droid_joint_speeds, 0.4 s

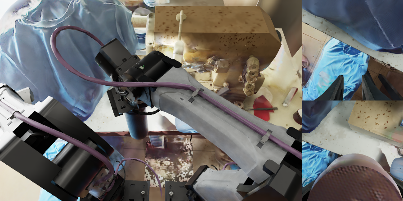R joints 49 74 69 -61 10 24, 217 72 228, 39 19 -90, 39 -92 -2, 71. L joints 59 82 58 -49 10 28, 178 374 137, 29 16 -94, 49 -87 0, 22. Camera -80 0 714, 52 4 -85, 3 -100 -2

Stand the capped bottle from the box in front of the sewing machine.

[0.01, 0.27, 0.15, 0.12, 0.01, 0.00, 0.49, 0.00, 0.00, 0.00, 0.00, 0.00, 0.00, 0.76]
